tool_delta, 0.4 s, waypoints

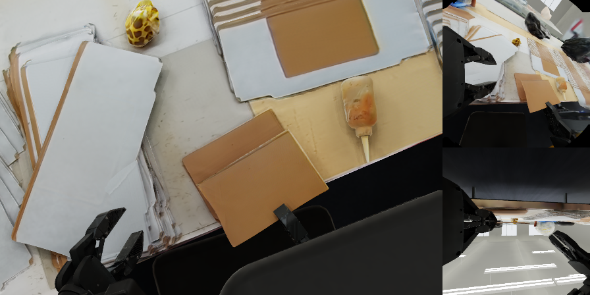R 112 806 24, -59 3 81, -2 -100 2, 2. L -162 749 1, 27 70 67, 49 50 -72, 51. Camera 857, 0 98 18, 100 0 0

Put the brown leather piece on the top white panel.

R515535576509521499498 L422498442529495517499
